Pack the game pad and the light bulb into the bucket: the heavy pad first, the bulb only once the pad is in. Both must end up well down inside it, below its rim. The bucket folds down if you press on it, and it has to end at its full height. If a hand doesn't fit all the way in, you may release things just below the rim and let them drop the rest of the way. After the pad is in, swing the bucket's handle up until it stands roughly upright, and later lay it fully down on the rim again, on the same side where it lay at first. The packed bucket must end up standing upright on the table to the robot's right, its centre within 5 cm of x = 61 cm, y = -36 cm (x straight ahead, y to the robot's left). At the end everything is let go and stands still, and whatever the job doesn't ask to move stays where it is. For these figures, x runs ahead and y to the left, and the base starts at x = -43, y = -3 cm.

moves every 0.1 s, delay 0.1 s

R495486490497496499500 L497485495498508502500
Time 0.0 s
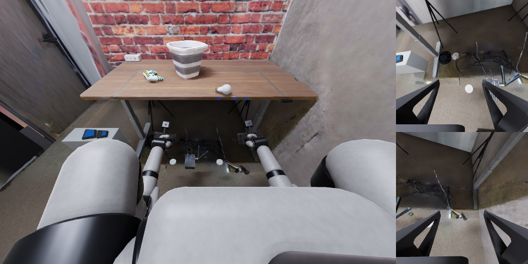C547 R587653387514563577597475502089e577603268 L448657386490565575599517499089e455604268

R491472480494493498500 L494472489496515505500
R490464476494491497500 L489466486496518507500
R489469473493490497500 L489470484495519506500
R489473472492490497500 L491471483494519506500
R489471473492490497500 L490470483494518507500
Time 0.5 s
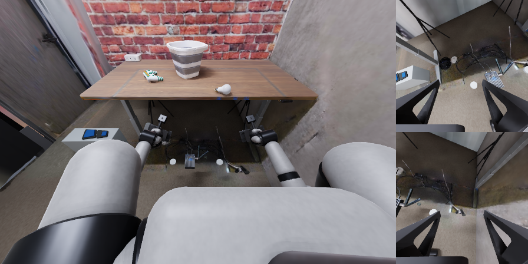C547 R583637379508568573595472516089e586602263 L446640382504568574593525472089e440598263

R487469474492490498500 L489468484494518507500
R488468474492491498500 L488468484494518506500
R490467475493491497500 L488466486495518506500
R491463477494490497500 L489465487495518507500
R491463477494490497500 L491465486495519507500
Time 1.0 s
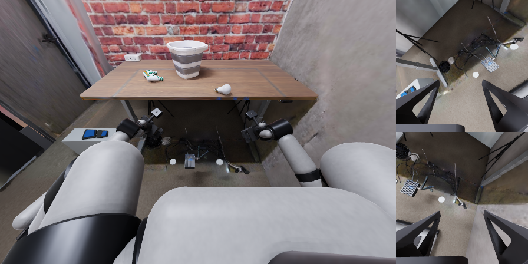C547 R576621365499577563590473535089e598594261 L442623375519575563575530442089e421582259

R490463477494491496500 L491465486496519507500
R490464476494491496500 L490466486496519507500
R491463477494491497500 L493473482493519506500
R496460477494491495500 L492473482493518506500
R496460478494491494500 L492470483494518506500
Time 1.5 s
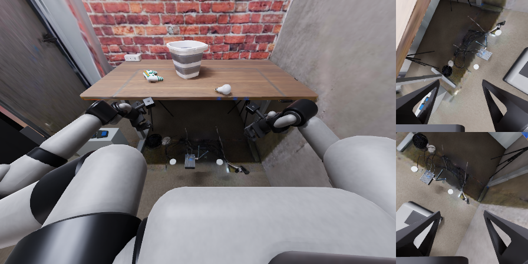C547 R569604353490585552582477553089e611576265 L437602369528581551548534419089e410563256

R496462478495492494500 L492472483494518506500
R495462478495492495500 L492473483493518505500
R496459477495492494500 L490469483493518505500
R502452479497493493500e502379487 L489461486495518506500
R500449481497492494500e493418484 L489463487496517507500
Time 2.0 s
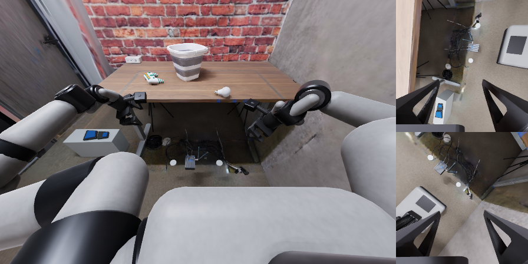C547 R564592338487591539570481569089e622538264 L434589358534588534515530406089e409554251

R494452483497491495500 L490466486495517506500
R492457480496491496500 L490463487495518506500
R491461477495492497500e490464485 L490460488496518506500
R492461477495492496500 L491459488496518506500
R493458479496491496500 L490461487496518506500e500460507
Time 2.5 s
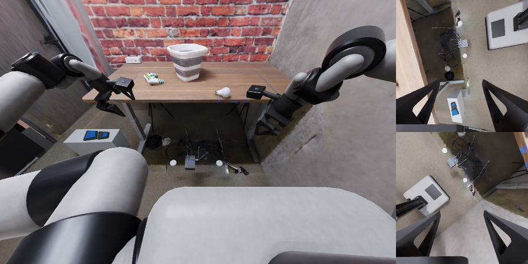C547 R559572326486595527557485581089e618512258 L429572351532593516481523405089e408545254

R492461479495491497500e490464484 L490462487496518506500e502450506
R491461477495491496500 L490463489495518508500
R495471488498495497500 L493484490494510505500
R495472489499495498500e494467490 L492469489498511505500e504447501
R492470478494493498500e491467486 L490453489499516506500
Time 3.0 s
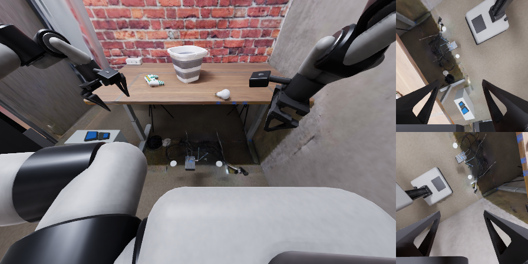C546 R555561319488598517546490588089e612504254 L425565350527596499453513413089e409528262

R489456479497491497500e489468483 L488447489499518508500
R489456479496491497500 L489455488496518509500
R490460477495491497500 L486468485493516509500e558422530
R491463477494491497500 L485467487494516509500
R494476487498495498500 L492475494497511508500e547456530
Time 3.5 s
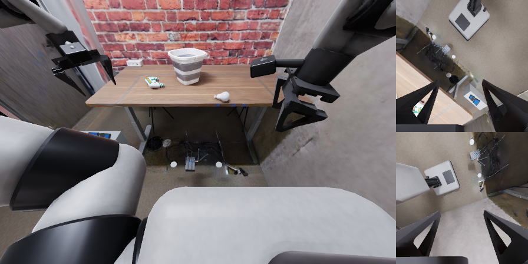C546 R549544305490599504531499595089e608494246 L420545340518598490428506431089e422496265

R498490496 L497486500498504506500e520481514
L499498500
L496503498
L497501499e495501498
L498498500e494501496
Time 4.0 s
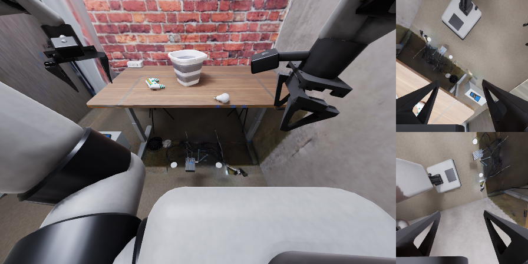C547 R550543305491600503529500596089e608493246 L421543341512598487423501436089e436488275

L498499500e493501495
L498499500e493501496
B505501500
B510501500
B515501500
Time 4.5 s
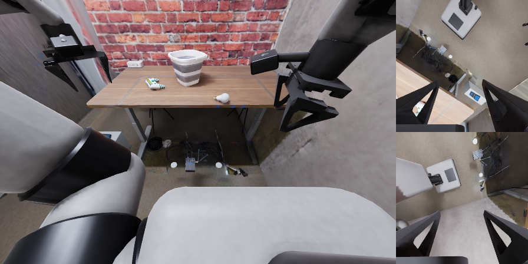C547 R550543305491600503528500596089e608493246 L421543341511598487423500436089e436488275

Le496501497 B518501500
Le495501497 B519502500
Le495500496 B519502500
Le495500496 B519502500
Le495501496 B519502500
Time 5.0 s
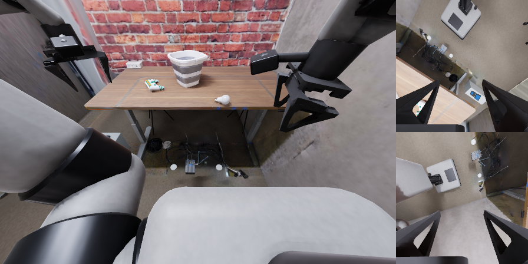C547 R548540308491600503527500596089e608490249 L419540343511598487424500435089e436485277

Le495501496 B519502500
Le494501496 B519502500
Le494501495 B519502500
Le494501495 B519502500
Le494501495 B519502500
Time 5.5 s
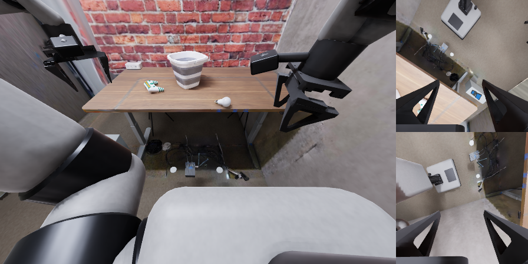C547 R552545305491600503529500596089e610495246 L423545342511598487423500436089e439490276

Le494501495 B519502500
Le494501495 B519502500
Le494501495 B519502500
Le494501495 B519502500
Le494501495 B519502500
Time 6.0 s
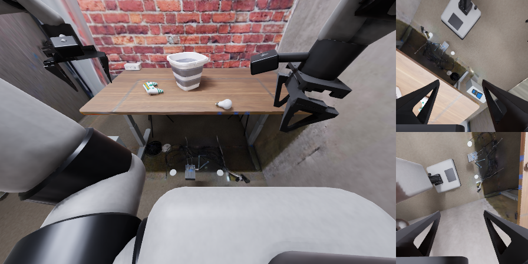C547 R544545309491600503528500596089e603495250 L415545345511598487423500436089e432490280

Le494501495 B519502500
Le494501495 B519503500
Le494501495 B519503500
Le494501495 B520502500
Le494501495 B520502500
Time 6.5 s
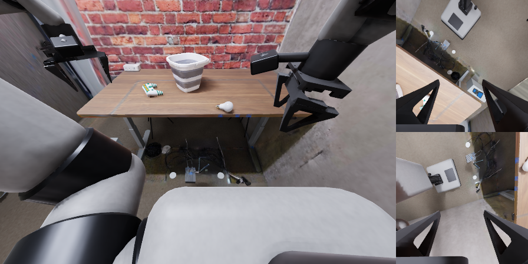C546 R547543304491600503529500596089e606492245 L418543341511598487423500436089e435488275

Le494501495 B520502500
Le494501495 B519502500
Le494501495 B519502500
Le494501495 B519502500
Le494501495 B519502500
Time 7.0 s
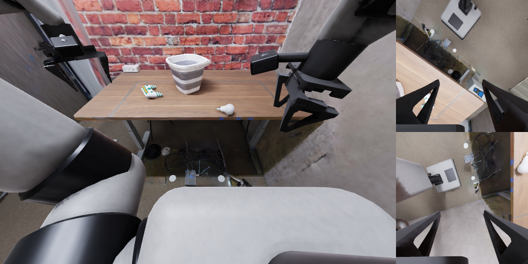C547 R547543305491600503528500596089e605493246 L417543342511598487423500436089e434488276

Le494501495 B519502500
Le494501495 B519502500
Le494501495 B519502500
Le494501495 B519502500
Le494501495 B519502500
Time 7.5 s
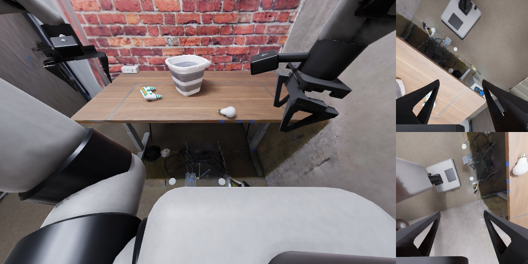C547 R550546302491600503529500596089e608496243 L420546339511598487423500436089e437491273

Le494501495 B519502500
Le494501495 B519502500
Le494501495 B519502500
Le494501495 B519502500
Le494501495 B520502500
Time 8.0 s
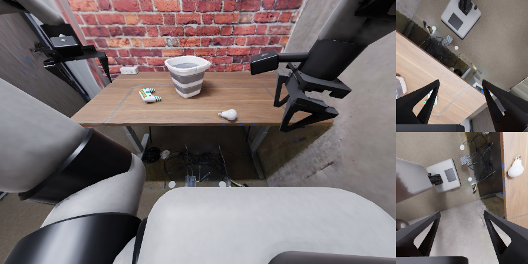C547 R551545303491600503529500596089e609495244 L422546341511598487423500437089e438490275

Le494501495 B520502500
Le494501495 B520502500
Le494501495 B519502500
Le494501495 B519503500
Le494501495 B519503500
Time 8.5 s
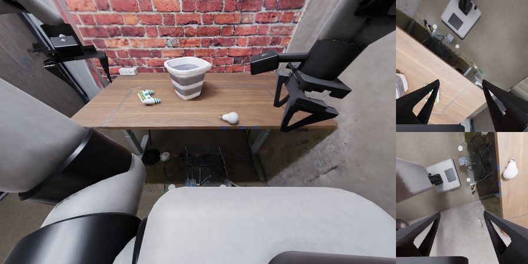C546 R549545304491600503530500595089e606495244 L420545343511598487422500437089e436490277

Le494501495 B519502500
Le494501495 B519502500
Le494501495 B519502500
Le494501495 B519502500
Le494501495 B519502500
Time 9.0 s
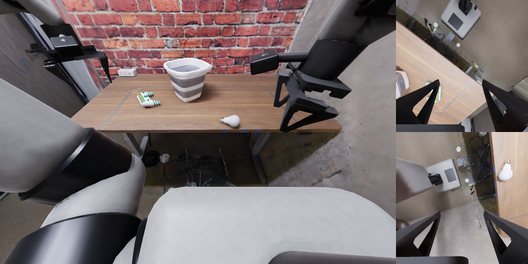C547 R548544304491600503529500596089e606493245 L419544342511598487423500436089e435489276

Le494501495 B519502500
Le494501495 B519502500
Le494501495 B519502500
Le494501495 B519502500
Le494501495 B519502500
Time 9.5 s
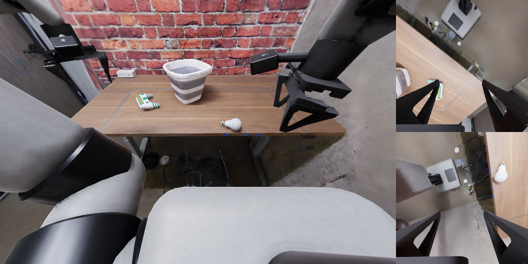C546 R548538303491600503530500595089e606488244 L419538342511598487422500437089e435483276

Le494501495 B519502500
Le494501495 B520502500
Le494501495 B520502500
Le494501495 B520502500
Le494501495 B519502500
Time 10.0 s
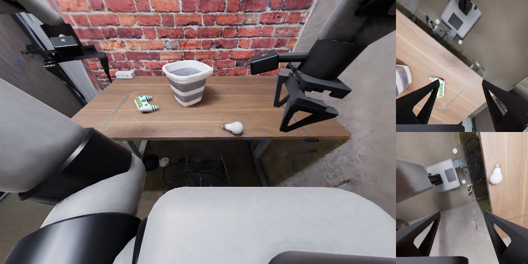C547 R548543305491600503529500596089e606493246 L419543342511598487423500436089e435488276

Le494501495 B519502500
Le494501495 B519502500
Le494501495 B519502500
Le494501495 B519502500
Le494501495 B519503500
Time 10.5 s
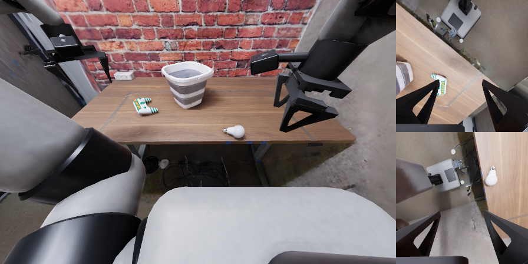C546 R546544304491600503527500596089e606494246 L417544338512598487424500435089e434489273

Le494501495 B519503500
Le494501495 B519502500
Le494501495 B519502500
Le494501495 B519502500
Le494501495 B519502500
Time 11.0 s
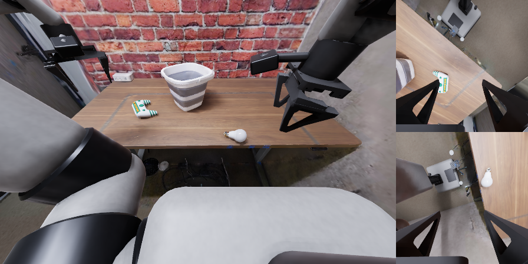C546 R548544304491600503527500596089e607494246 L419544340512598487424500435089e436489274

Le494501495 B519502500
Le494501495 B519502500
Le494501495 B520502500
Le494501495 B520502500
Le494501495 B520502500
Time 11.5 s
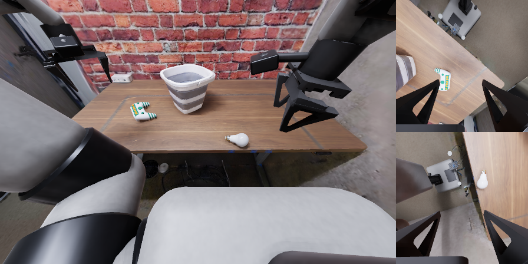C546 R547542305491600503528500596089e607492246 L418542340511598487424500435089e435487274

Le494501495 B519502500
Le494501495 B519502500
Le494501495 B519502500
Le494501495 B519502500
Le494501495 B519502500
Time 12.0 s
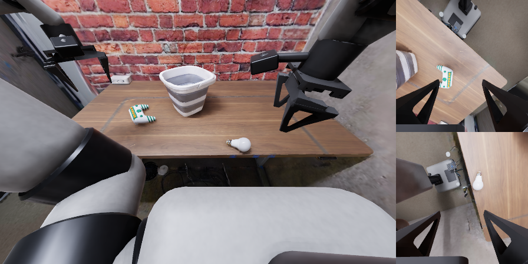C547 R547545302491600503529500596089e605494243 L419545340511598487423500437089e435490274

Le494501495 B519502500
Le494501495 B519502500
Le494501495 B519502500
Le494501495 B519502500
Le494501495 B519502500
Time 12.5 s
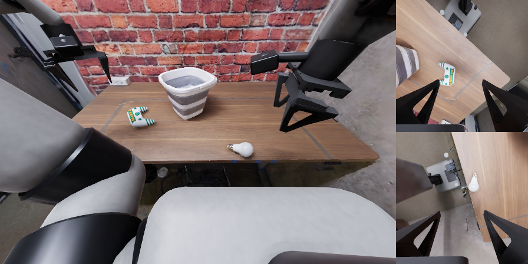C547 R548544305491600503529500596089e606493246 L419544342511598487423500436089e435489276

Le494501495 B519502500
Le494501495 B519503500
Le494501495 B519503500
Le494501495 B519502500
Le494501495 B520502500
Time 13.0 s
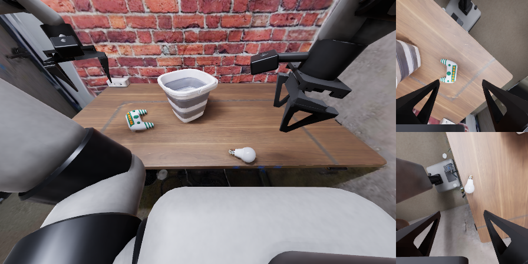C547 R549545303491600503528500596089e608494245 L419545339511598487424500435089e436490273

Le494501495 B520502500
Le494501495 B520502500
Le494501495 B519502500
Le494501495 B519502500
Le494501495 B519502500
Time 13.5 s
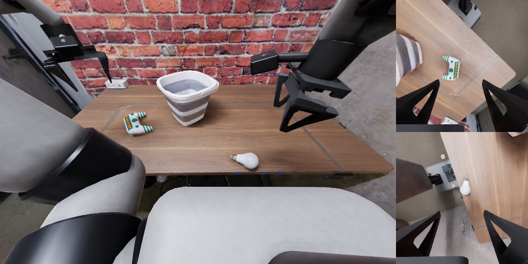C546 R549546304491600503528500596089e608495245 L420546341511598487423500436089e437491275

Le494501495 B519502500
Le494501495 B519502500
Le494501495 B519502500
Le494501495 B519502500
Le494501495 B519502500
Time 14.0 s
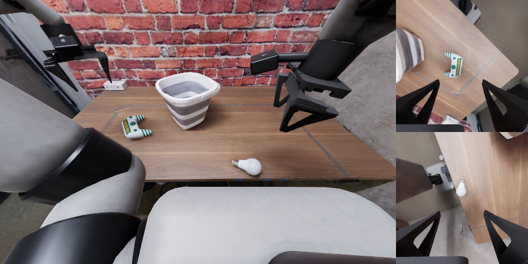C546 R547546302491600503529500596089e605496242 L418546340511598487423500437089e434491274

Le494501495 B519502500
Le494501495 B519502500
Le494501495 B519502500
Le494501495 B519502500
Le494501495 B519502500
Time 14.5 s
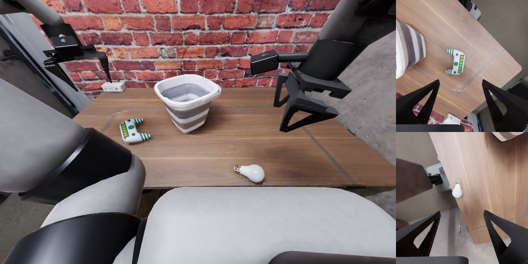C547 R548543304491600503529500596089e607493245 L419543341511598487423500436089e436488275

Le494501495 B519502500
Le494501495 B520502500
Le494501495 B520502500
Le494501495 B520503500
Le494501495 B519503500
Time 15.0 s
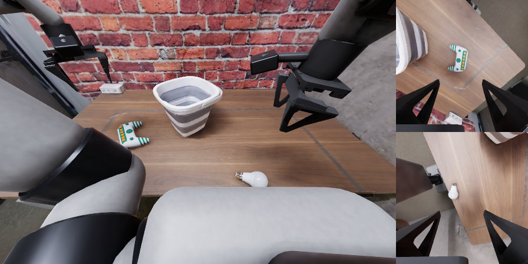C546 R549543305491600503528500596089e608493246 L420544341511598487424500436089e437489276

Le494501495 B519502500
Le494501495 B519502500
Le494501495 B514502500
Le494501495 B509501500
Le494501495
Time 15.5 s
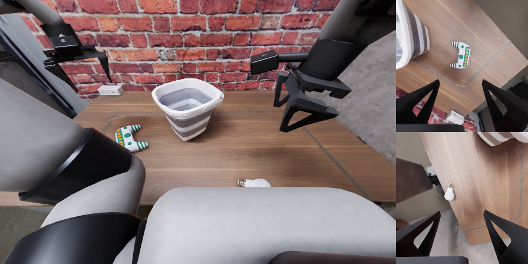C547 R550545304491600503529500596089e608494244 L421545341511598487423500436089e437490275

Le494501495
Le494501495
Le494501495
R500501497499492500500 L500504498500501500500
R501504494499484501500 L501508496
R503502494499482501500 L501510495500502500500
R504501495500482500500 L502510495e487503489
